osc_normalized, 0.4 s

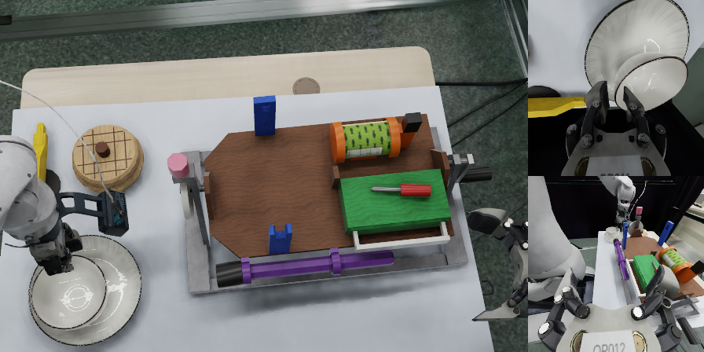R 298 -205 247, 13 99 -9, 99 -13 0, 125. L 390 357 58, -17 -4 -98, -97 -17 18, 24. Camera 129 62 1014, 37 -3 -93, -7 -100 0

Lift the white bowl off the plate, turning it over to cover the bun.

[0.000, 0.000, 0.000, 0.000, 0.000, 0.000, -0.99, 0.002, 0.002, 0.004, 0.010, 0.004, -0.003, 1.00]
